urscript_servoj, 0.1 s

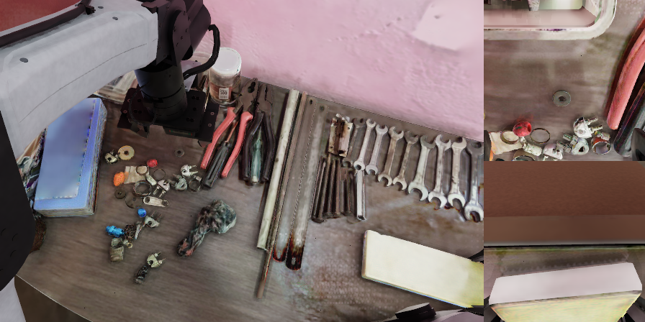R joints -79 96 48 -59 -11 32, 67 -407 14, 14 31 -94, -92 39 -1, 73. L joints -28 119 94 -66 0 -13, 349 48 63, 0 1 -100, -26 -97 -1, 94. Camera 62 -8 561, 42 -9 -90, -11 -99 5
servoj([-1.3823, 1.6721, 0.8341, -1.0277, -0.1986, 0.5559]) # right
rq_move(65) # right
servoj([-0.4844, 2.0750, 1.6403, -1.1444, 0.0005, -0.2200]) # left
rq_move(10) # left

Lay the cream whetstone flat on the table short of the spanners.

servoj([-1.3779, 1.6737, 0.8302, -1.0302, -0.1864, 0.5589]) # right
rq_move(171) # right
